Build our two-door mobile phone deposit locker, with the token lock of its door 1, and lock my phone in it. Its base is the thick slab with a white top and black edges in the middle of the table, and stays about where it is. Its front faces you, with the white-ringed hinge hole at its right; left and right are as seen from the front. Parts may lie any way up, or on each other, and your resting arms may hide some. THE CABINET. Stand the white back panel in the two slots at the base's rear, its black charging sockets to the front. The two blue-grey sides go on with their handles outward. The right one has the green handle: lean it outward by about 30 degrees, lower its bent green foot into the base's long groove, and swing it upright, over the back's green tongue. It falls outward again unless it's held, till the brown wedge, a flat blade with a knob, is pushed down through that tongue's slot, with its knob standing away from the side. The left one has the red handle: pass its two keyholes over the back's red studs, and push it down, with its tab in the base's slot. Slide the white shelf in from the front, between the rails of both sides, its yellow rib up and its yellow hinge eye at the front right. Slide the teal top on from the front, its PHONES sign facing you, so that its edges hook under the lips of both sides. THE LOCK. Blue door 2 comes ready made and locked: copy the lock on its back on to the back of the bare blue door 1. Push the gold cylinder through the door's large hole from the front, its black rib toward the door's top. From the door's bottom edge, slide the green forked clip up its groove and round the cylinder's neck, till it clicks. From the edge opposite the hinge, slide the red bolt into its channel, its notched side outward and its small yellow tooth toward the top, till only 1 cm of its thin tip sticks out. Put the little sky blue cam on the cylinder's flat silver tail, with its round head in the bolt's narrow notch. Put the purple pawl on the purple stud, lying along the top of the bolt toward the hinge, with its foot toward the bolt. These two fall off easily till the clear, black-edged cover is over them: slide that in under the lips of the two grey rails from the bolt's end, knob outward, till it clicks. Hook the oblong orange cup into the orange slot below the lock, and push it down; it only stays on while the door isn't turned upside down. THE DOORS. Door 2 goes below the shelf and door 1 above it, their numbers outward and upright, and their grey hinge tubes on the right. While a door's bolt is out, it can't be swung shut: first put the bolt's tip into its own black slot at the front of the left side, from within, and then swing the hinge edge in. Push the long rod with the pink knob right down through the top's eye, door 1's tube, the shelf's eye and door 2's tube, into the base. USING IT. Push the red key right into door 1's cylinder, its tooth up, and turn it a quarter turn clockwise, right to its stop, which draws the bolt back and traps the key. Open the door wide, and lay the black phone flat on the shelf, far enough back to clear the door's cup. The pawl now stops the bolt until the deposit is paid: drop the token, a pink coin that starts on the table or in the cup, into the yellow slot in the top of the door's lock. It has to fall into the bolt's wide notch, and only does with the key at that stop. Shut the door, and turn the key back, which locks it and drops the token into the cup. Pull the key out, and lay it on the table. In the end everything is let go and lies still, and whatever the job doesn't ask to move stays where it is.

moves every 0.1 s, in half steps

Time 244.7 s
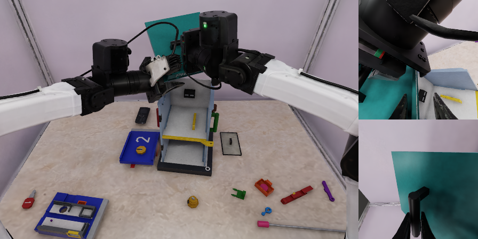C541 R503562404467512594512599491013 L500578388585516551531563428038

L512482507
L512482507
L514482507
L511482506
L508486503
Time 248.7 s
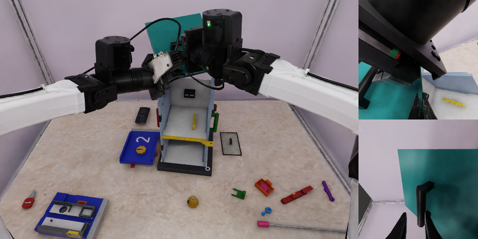C541 R503560401465511593511599492025 L501577390585515551532562429005

R516508468
R515512471
R513514481
R514514482
R513514481
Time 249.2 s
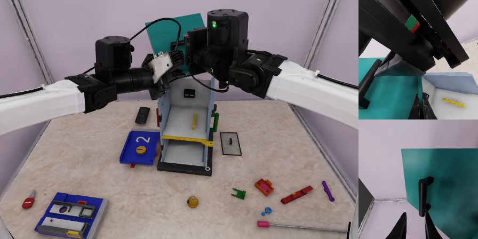C541 R505559397465511593510599492025 L501576390585515551532562429005

R514516478496504497500
R513514476
R512512483
R511514490
R508518494498504496500
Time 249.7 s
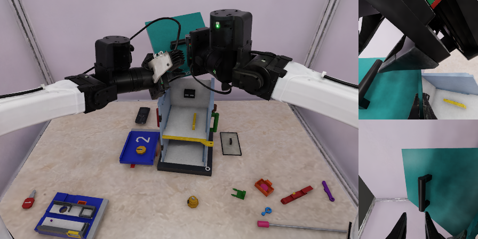C541 R506558394465510593510599493025 L501576390585514551533563429005

R506520495498504496500
R506520495498504496500
R506518495
R506514495
R505506497
